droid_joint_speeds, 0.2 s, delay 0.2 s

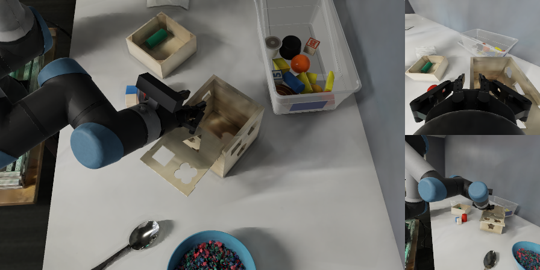R joints -233 -81 113 -107 -35 -108, 542 -165 133, 57 61 -56, 73 -68 1, 38. Camera 542 -604 841, 2 45 -89, 100 -6 -1

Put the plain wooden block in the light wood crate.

[-0.05, -0.07, -0.07, 0.20, -0.01, -0.08, 0.47]
